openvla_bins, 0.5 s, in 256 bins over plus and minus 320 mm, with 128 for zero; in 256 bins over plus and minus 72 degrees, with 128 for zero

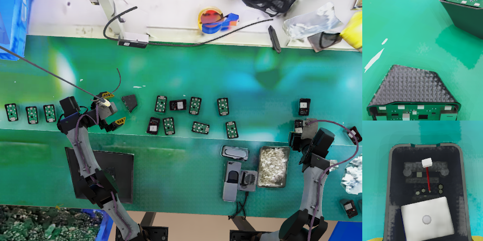R 470 57 1440, 3 -40 92, 100 6 0, 44. L -250 -49 1421, 76 -37 54, 47 88 -6, 91. Camera 1489, 1 -7 -100

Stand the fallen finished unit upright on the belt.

128 129 126 128 128 128 179 132 125 136 128 129 127 248
